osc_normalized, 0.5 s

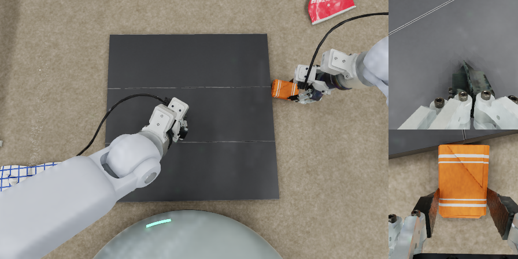R 499 -360 24, 15 28 -95, 95 -29 7, 51. L 456 -35 26, 47 -35 -81, -58 -81 0, 0. Camera 287 -38 732, 17 -3 -99, -9 -100 2

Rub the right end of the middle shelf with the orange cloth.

[-0.240, 0.019, 0.004, 0.000, 0.000, 0.000, 0.80, 0.000, 0.000, 0.000, 0.000, 0.000, 0.000, 1.00]
